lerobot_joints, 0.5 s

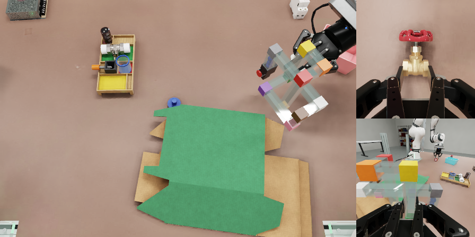R joints 29 20 -31 -121 59 87 -150, 431 -308 201, -41 80 -44, 89 46 1, 24. L joints 74 13 -34 -154 -26 147 148, 301 678 29, 3 -42 -91, -100 -7 0, 41. Camera 20 -6 834, 40 -1 -92, -1 -100 1
{"right_j1.pos": 28.9, "right_j2.pos": 20.5, "right_j3.pos": -30.9, "right_j4.pos": -120.9, "right_j5.pos": 59.5, "right_j6.pos": 87.3, "right_j7.pos": -150.1, "right_grip.pos": 28, "left_j1.pos": 74.0, "left_j2.pos": 12.6, "left_j3.pos": -34.4, "left_j4.pos": -154.3, "left_j5.pos": -25.8, "left_j6.pos": 147.1, "left_j7.pos": 148.2, "left_grip.pos": 46}

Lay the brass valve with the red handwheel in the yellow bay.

{"right_j1.pos": 28.9, "right_j2.pos": 20.5, "right_j3.pos": -30.9, "right_j4.pos": -120.9, "right_j5.pos": 59.5, "right_j6.pos": 87.3, "right_j7.pos": -150.1, "right_grip.pos": 0, "left_j1.pos": 74.0, "left_j2.pos": 2.3, "left_j3.pos": -42.3, "left_j4.pos": -156.7, "left_j5.pos": -34.6, "left_j6.pos": 140.5, "left_j7.pos": 147.3, "left_grip.pos": 1}
